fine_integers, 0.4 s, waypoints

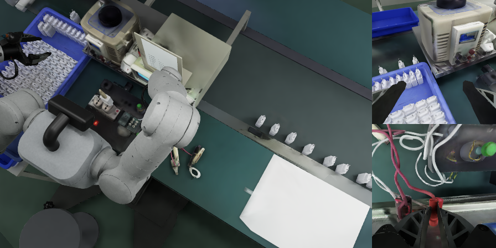R 339 -103 184, 10 13 -99, 2 99 14, 11. L 257 399 283, 74 -31 -60, -39 -92 -1, 82. Camera 16 -393 1364, 23 13 -96, 51 -86 0
33911,-10288,18387,453,30333,2073,1148,25687,39946,28348,26147,-5311,13056,8220

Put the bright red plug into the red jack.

34136,-10269,18412,458,30316,2087,2498,25687,39946,28348,26147,-5311,13056,8220
